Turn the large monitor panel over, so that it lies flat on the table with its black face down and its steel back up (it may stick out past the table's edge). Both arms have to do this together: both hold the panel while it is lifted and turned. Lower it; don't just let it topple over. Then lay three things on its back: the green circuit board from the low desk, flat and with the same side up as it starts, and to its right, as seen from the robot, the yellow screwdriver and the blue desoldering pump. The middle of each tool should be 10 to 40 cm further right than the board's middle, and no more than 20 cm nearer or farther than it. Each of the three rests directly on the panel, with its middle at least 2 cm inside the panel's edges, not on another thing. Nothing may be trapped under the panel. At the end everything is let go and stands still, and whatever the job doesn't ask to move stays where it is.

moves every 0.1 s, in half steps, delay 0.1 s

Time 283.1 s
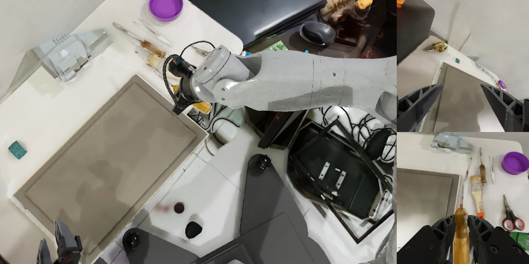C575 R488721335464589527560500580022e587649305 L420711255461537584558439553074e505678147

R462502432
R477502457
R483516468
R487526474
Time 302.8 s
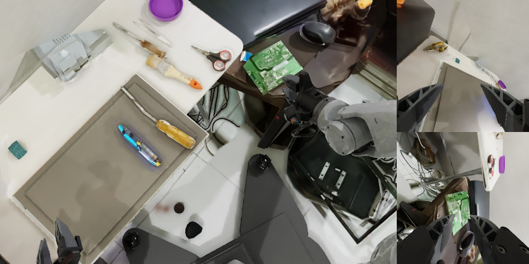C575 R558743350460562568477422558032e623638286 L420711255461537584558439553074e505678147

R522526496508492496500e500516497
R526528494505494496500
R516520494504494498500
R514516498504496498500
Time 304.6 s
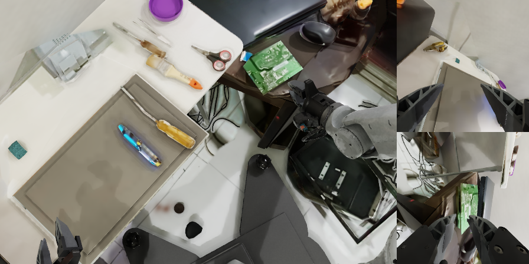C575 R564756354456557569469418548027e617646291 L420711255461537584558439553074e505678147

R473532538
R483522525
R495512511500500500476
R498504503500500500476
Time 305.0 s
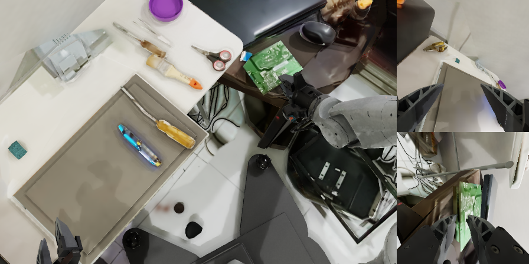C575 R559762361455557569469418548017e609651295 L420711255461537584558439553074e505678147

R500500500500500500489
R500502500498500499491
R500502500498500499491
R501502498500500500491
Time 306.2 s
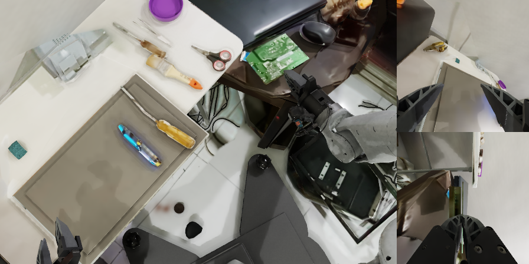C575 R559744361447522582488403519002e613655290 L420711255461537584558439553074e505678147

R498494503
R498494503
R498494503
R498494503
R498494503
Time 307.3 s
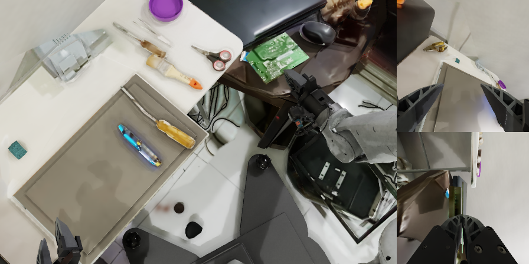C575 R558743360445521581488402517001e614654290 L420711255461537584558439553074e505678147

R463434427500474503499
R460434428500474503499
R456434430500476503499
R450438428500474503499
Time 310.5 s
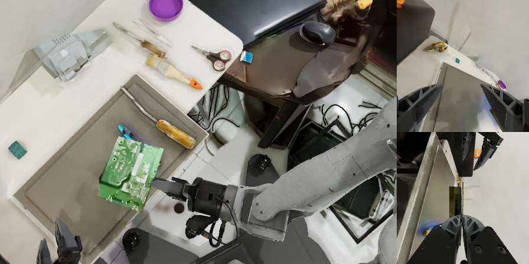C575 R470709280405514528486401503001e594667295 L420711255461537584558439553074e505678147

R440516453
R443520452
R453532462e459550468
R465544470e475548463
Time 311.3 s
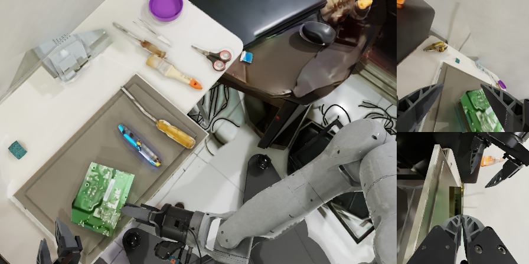C575 R454720268405514527486401503001e579682287 L420711255461537584558439553074e505678147

R496520495e508518479
R501522496e512518476
R502520497
R501516498
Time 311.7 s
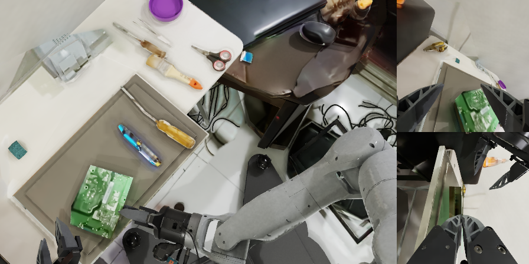C575 R453723268405514527487401503001e579685284 L420711255461537584558439553074e505678147

R501516498
R501520496
R502522494
R503520495e508510486
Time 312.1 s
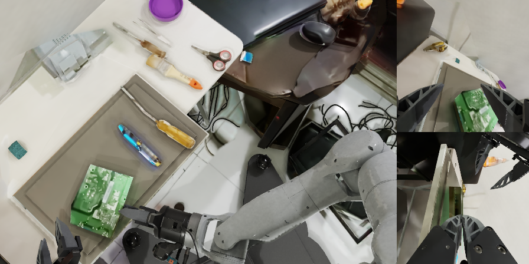C575 R453724268405512527488401503002e579686283 L420711255461537584558439553074e505678147

R503518495e509508487
R505516496
R505516496
R505516496
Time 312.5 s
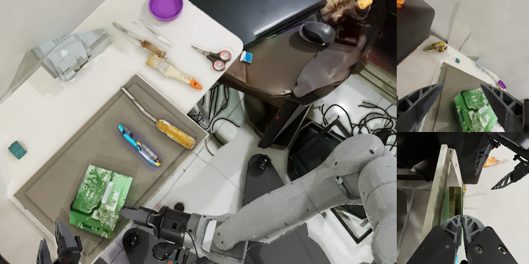C575 R453725268404512527489401503002e579687281 L420711255461537584558439553074e505678147

R505516496
R504512498
R504510498
R504508498
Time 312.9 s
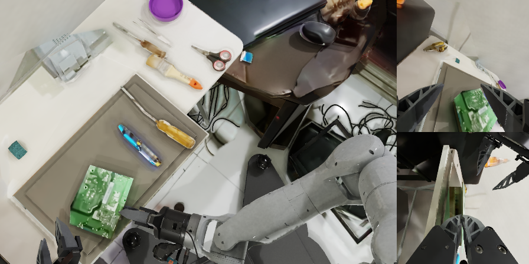C575 R453726268405513527488401503002e580687281 L420711255461537584558439553074e505678147

R504506498
R503504500
hold
hold
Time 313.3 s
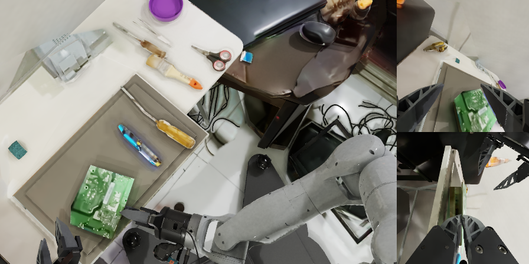C575 R453726268405514527487401503003e580687281 L420711255461537584558439553074e505678147

hold
R500500500500500500514
R500500500500500500512
R497494500500500503507
R494490501
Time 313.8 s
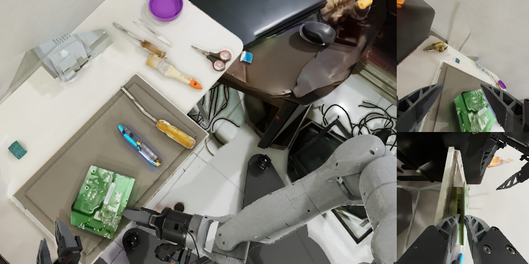C575 R454728267405515527485401504013e580687281 L420711255461537584558439553074e505678147

R496492502
R497492500
R513492495
R532490489
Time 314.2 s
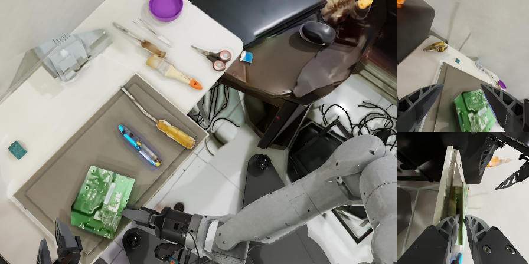C575 R454727267405514527487401504013e581687281 L420711255461537584558439553074e505678147

R546460501500500500513
R546426515500500500513
R528428522502500501511
R516452519502500501505e537484504
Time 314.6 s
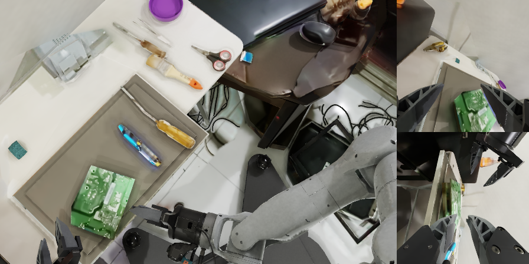C575 R462718268405514527486401504026e588682284 L420711255461537584558439553074e505678147

R507478510e525496493
R505494503
hold
hold
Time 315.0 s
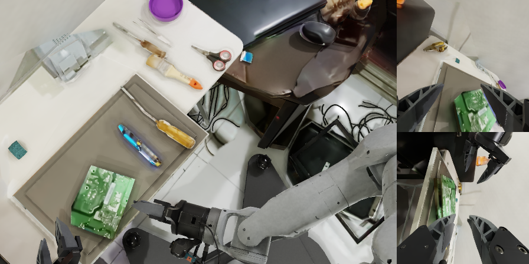C575 R463714270405514527487401504029e592681285 L420711255461537584558439553074e505678147

hold
hold
hold
hold
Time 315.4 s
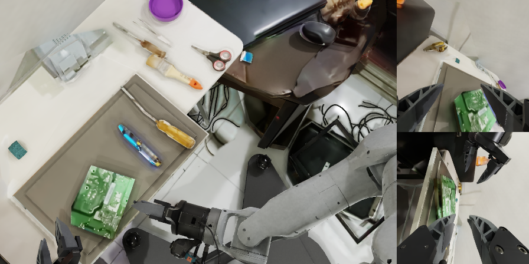C575 R463713270405514527487401504029e592681285 L420711255461537584558439553074e505678147

hold
hold
hold
hold
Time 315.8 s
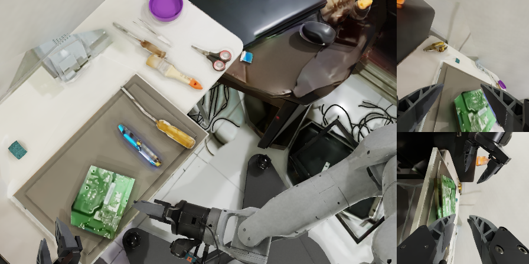C575 R463713270405514527487401504029e592681285 L420711255461537584558439553074e505678147

hold
hold
hold
hold
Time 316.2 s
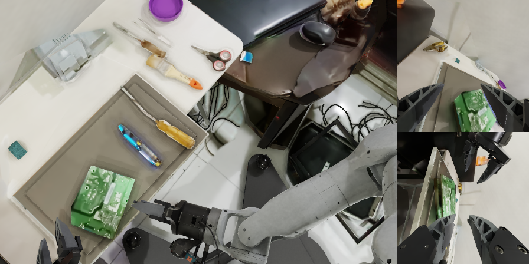C575 R463713270405514527487401504029e592681285 L420711255461537584558439553074e505678147

done
